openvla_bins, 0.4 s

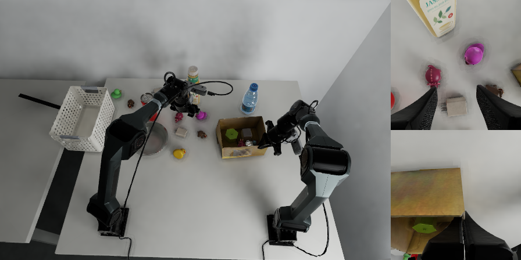R 263 63 952, -42 52 74, 7 84 -54, 3. L -41 -76 1034, 13 29 95, 91 35 -24, 59. Camera 939, -1 -52 -85

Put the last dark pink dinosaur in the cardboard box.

128 128 128 128 128 128 0 118 125 134 129 128 130 159
